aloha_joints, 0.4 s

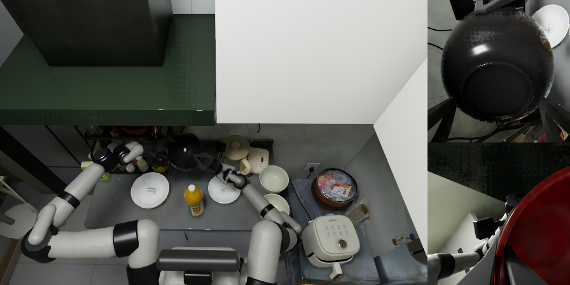R joints -16 28 -37 -101 93 17 -68, 428 51 410, 0 65 76, 64 58 -50, 7. L joints -31 92 -18 -129 17 -21 -45, 446 155 424, 36 -67 -65, -63 34 -70, 84. Camera -108 -43 1290, 56 2 -83, 1 -100 -2
[-0.545, 1.607, -0.306, -2.251, 0.291, -0.372, -0.785, 0.93, -0.279, 0.492, -0.640, -1.760, 1.617, 0.305, -1.192, 0.07]

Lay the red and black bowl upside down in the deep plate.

[-0.537, 1.570, -0.303, -2.262, 0.259, -0.342, -0.794, 0.91, -0.279, 0.492, -0.640, -1.760, 1.617, 0.305, -1.192, 0.00]
